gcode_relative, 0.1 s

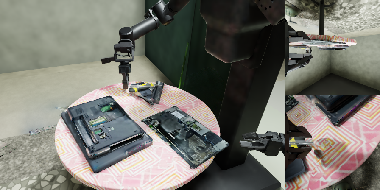R 349 -282 52, 5 26 -96, -45 -86 -25, 29. L 22 273 35, 86 -52 0, 1 0 100, 31. Camera 618 703 636, -29 -79 -54, -94 35 0

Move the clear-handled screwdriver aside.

T1 G91 G1 X0.0 Y0.0 Z0.0 A0.0 B0.0 C0.0 S7.4
T2 G91 G1 X0.0 Y0.0 Z0.0 A0.0 B0.0 C0.0 S30.1
